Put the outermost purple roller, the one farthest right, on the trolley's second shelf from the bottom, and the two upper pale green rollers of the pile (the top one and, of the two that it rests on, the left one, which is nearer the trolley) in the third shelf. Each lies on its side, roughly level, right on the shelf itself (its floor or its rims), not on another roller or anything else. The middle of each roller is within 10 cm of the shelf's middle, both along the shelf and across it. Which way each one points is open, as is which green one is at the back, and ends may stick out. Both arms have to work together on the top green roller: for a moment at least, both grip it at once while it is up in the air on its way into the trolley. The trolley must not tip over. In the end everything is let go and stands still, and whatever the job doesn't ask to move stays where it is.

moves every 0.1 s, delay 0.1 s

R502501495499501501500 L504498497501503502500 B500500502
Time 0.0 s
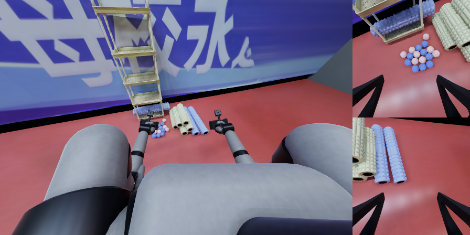C545 R587655386513565574597477503089e579602268 L450656384487566574598521498090e460602266

R505502490498502502500 L508495496503505504500
R510505476496505504500 L518491489506512508500
R517508465493507505500 L525487484509517512500
R522513451490509506500 L532485477511523516500
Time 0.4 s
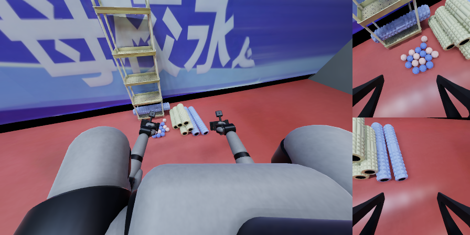C545 R589655381513569571598481501089e579603264 L455653381490560579595529490090e457602261

R524515444489511507500e492512466 L536484472512526518500
R525515439488512508500e489512465 L539482470513527519500e472492467
R521517438488511510500 L538481470514527519500e473489474
R517516441489511511500 L540482470514528519500
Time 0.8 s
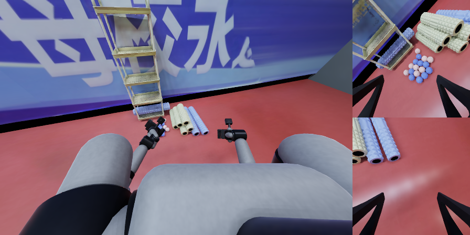C545 R600660359517580557599488488089e578607252 L469645372507544589577555467090e446600249

R520514441489511510500 L540482470513528519500
R519514442489511510500 L539480472513527519500
R519514442489511509500 L539478472515527519500
R515512451490509508500 L540478472515528518500
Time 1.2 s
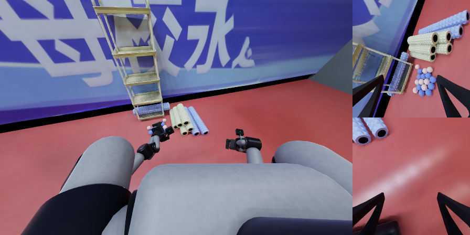C545 R609666336514590541596498473089e576609243 L486638360533534588543578454090e436593244

R511509459492507508500 L539478473515528518500e482482502
R507505474496505506500 L539475475515528519500e485483505
R506502483498503503500 L540476473515527518500
R501501492 L536480475512524516500
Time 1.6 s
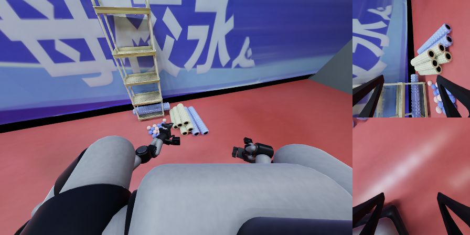C545 R615670321510595530593502464089e575609238 L502629349557528577504593463090e429586244

R500499497 L529483480511521514500
L520487487508515510500
L514491492505509506500
L508495496502505503500
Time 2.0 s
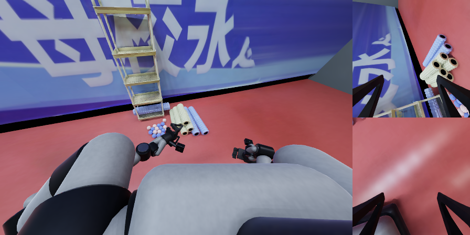C545 R614670320509595530593503463089e575609237 L513624341570530565480595477090e426582247

L504497498e498495505
L501498500
hold
hold
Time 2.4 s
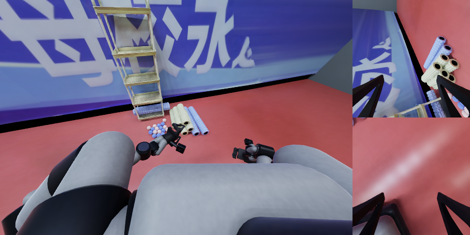C545 R614670320508595530593503463089e575609237 L514623340572531563478595479090e425581249

hold
hold
hold
hold
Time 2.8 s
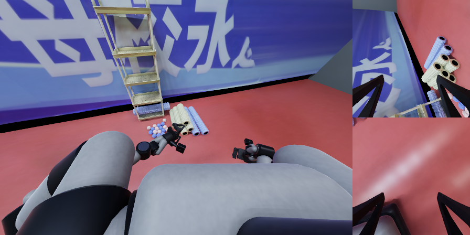C545 R614670320508595530593503463089e575609238 L514623340572531562477595479090e425581249

B505500504
B510500508
B515500512
B518499514
B519499514
B519499514
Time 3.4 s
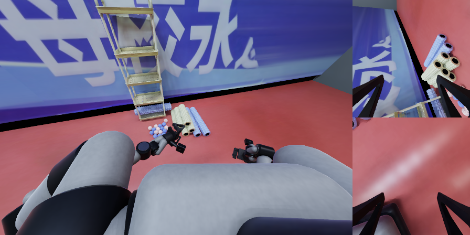C546 R610671323508595530593503464089e571610240 L510624343571531563478595479090e421581250

B519499514
B519499514
B519499515
B519499515
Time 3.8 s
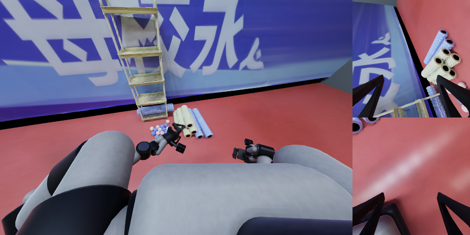C546 R609673319509595529593503462089e570612236 L510626340572531562477595479090e419583249

B520499514
B520499514
B520499514
B519499514
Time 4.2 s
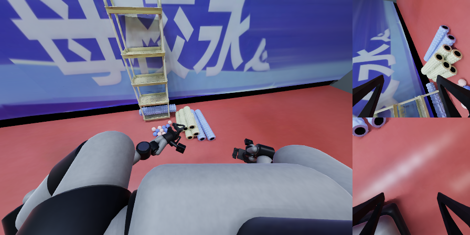C546 R604671321509595529592503462089e564609239 L504623343573531561477595479090e413581253

B519499515
B519499515
B519499515
B519500514
